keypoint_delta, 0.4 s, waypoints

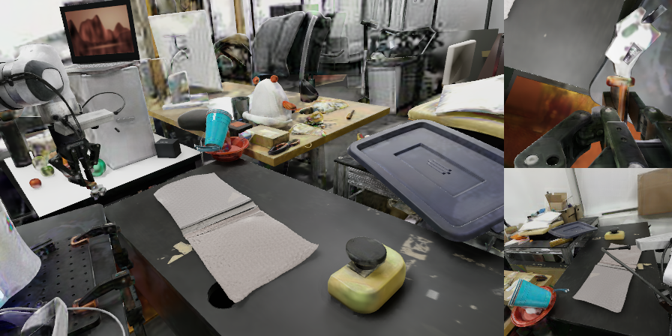R -487 367 777, 8 99 -8, -51 -3 -86, 20. Camera 477, -4 43 90, 100 9 0

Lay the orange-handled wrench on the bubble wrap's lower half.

R605480520486499468492500518
